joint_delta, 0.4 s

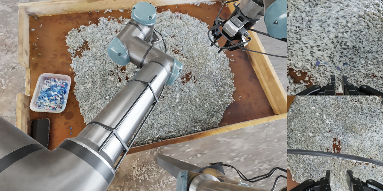R joints 67 -83 93 -100 -90 38, 548 -389 250, 0 0 -100, 87 48 0, 34. L joints 46 -53 77 -115 -90 -150, 610 -88 76, 0 0 -100, -96 -29 0, 16. Camera 252 19 730, 28 -14 -95, -20 -98 9

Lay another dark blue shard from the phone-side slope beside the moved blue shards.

R500500500500500500499 L497510497493500497501
